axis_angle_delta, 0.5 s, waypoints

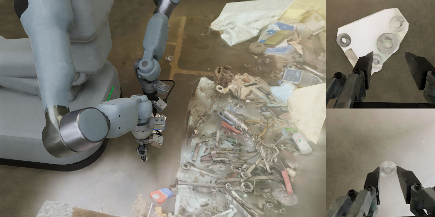R 221 -191 53, 0 0 -100, 4 -100 0, 25. L 219 38 56, 0 0 -100, -45 -89 0, 46. Camera 386 -845 1000, -9 71 -70, 99 11 -1

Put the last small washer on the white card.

right position: 3.2 18.1 0.1; rotation: 0.03 -0.02 1.00 6.9; gripper: 1.4
left position: 0.9 18.7 1.8; rotation: 0.01 0.00 1.00 8.5; gripper: 4.5
